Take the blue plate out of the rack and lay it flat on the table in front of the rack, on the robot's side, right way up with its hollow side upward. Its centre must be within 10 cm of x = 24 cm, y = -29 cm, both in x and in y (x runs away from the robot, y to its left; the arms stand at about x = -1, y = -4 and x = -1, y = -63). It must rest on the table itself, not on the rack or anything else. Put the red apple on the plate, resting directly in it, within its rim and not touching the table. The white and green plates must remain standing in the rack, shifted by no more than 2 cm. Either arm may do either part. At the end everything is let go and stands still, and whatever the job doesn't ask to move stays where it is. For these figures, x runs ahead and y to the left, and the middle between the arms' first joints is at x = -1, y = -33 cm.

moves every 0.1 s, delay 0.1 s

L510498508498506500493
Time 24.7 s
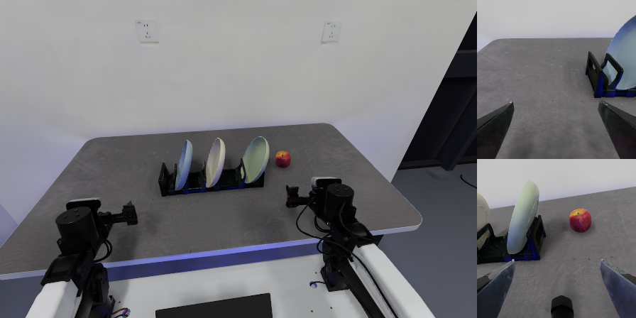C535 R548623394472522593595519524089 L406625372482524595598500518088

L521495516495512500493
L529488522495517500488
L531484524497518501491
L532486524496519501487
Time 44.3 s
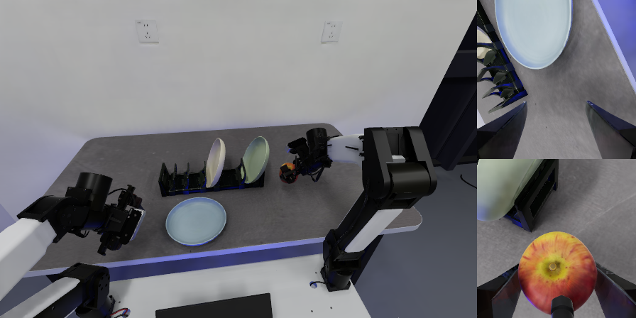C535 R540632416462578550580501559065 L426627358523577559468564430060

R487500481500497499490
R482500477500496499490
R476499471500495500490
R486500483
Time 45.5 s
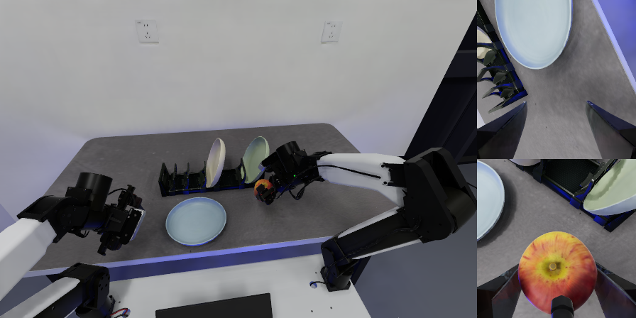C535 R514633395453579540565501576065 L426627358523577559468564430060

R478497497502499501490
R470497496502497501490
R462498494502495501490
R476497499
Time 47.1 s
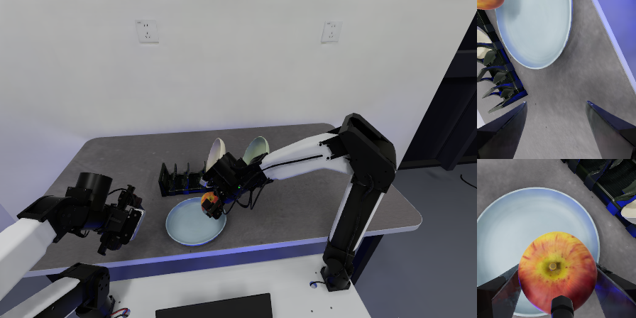C535 R471636384445579526544501590065 L426627358523577559468564430060

R481507499
R484513500
R484515500501500501490
R486510502
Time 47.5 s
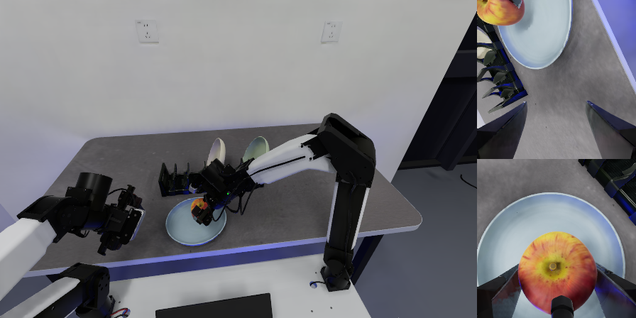C535 R465641382444580524541501591065 L426627358523577559468564430060

R488506502
R491502501
R494503503
R496504504
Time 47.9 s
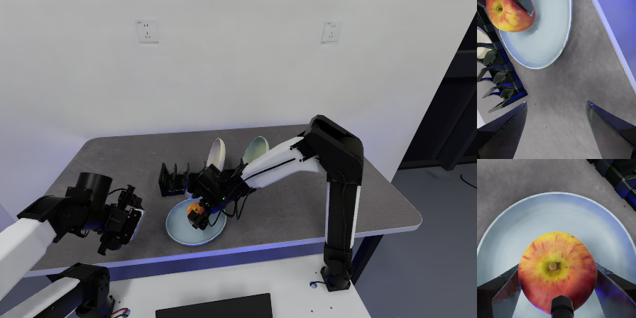C535 R462644381444579524540501592065 L426627358523577559468564430060

R497506503
R498507502
R498508502
R497506502
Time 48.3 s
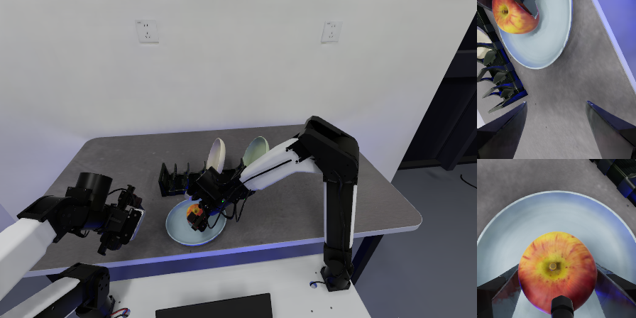C535 R462647381443579524540501591065 L426627358523577559468564430060

R498503503
R499501503
R499500502
R499500502
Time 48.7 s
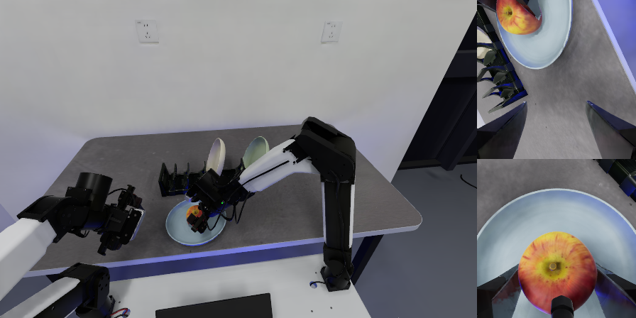C535 R462647381443579524540501591065 L426627358523577559468564430060

R499500502
R499500502
R499500502
hold
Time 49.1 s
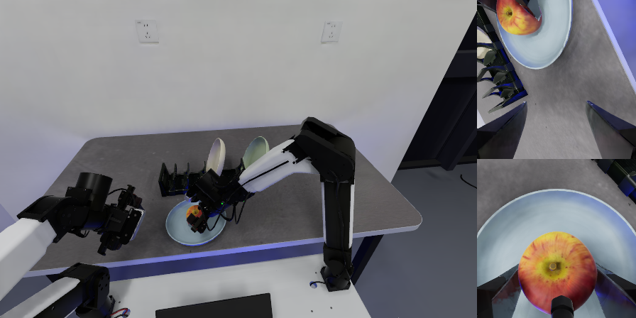C535 R461647382443578525541500591065 L426627358523577559468564430060

hold
hold
hold
R500499500500499500524
R500499500500499500524
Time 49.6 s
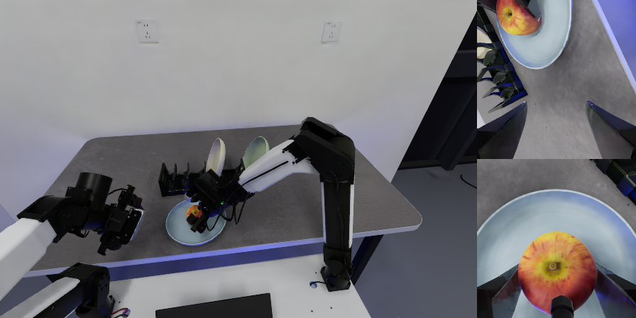C535 R461648382443578526542500591069 L426627358523577559468564430060

R500499500500499500518
hold
hold
hold
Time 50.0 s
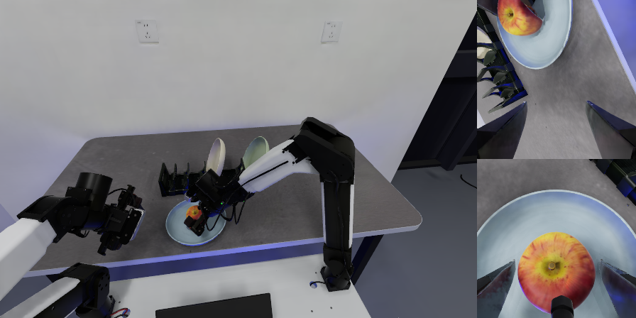C535 R461647382443578526542500591087 L426627358523577559468564430060

hold
R509487496
R519473491
R526459487
R530455485
R529459485
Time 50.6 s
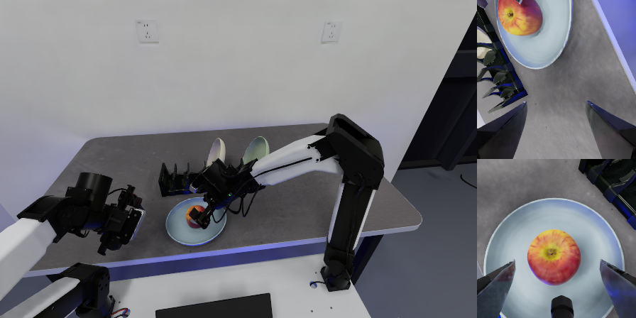C535 R469632379442577526542500591087 L426627358523577559468564430060

R525464487
R515481492
R507495496
R502504498
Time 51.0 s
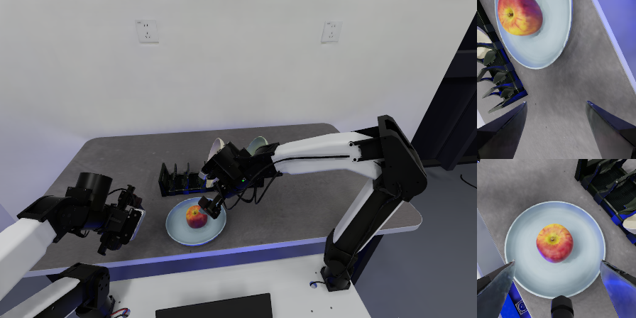C535 R475622376443578526541500591087 L426627358523577559468564430060

R501502498
hold
hold
hold
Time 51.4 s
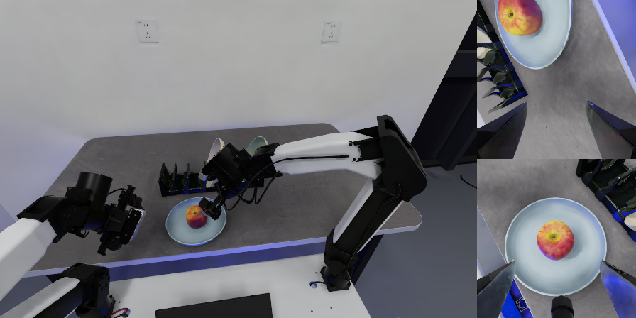C535 R475623376443578525541500591087 L426627358523577559468564430060

hold
hold
hold
hold
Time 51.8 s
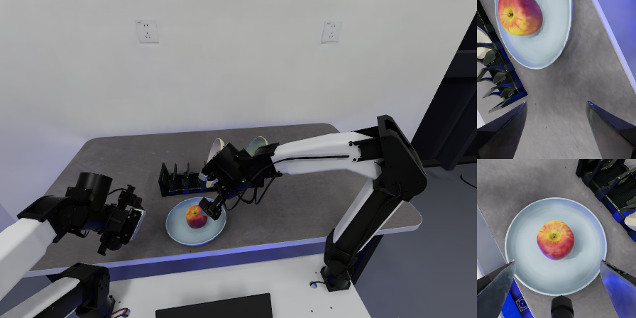C535 R475623375443578525541500591087 L426627358523577559468564430060

hold
hold
hold
hold
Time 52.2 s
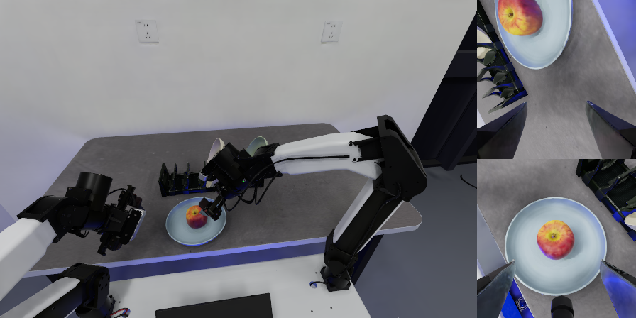C535 R475623375443578525541500591087 L426627358523577559468564430060

hold
hold
hold
hold
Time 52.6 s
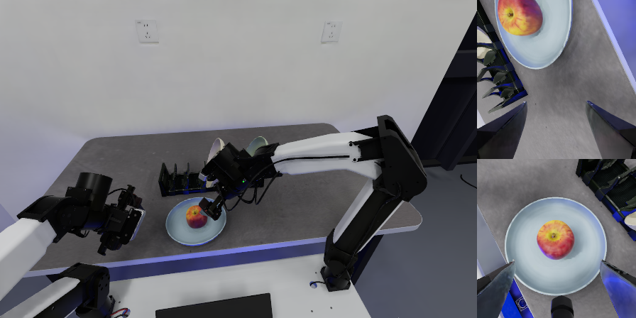C535 R475623375443578525541500591087 L426627358523577559468564430060

done
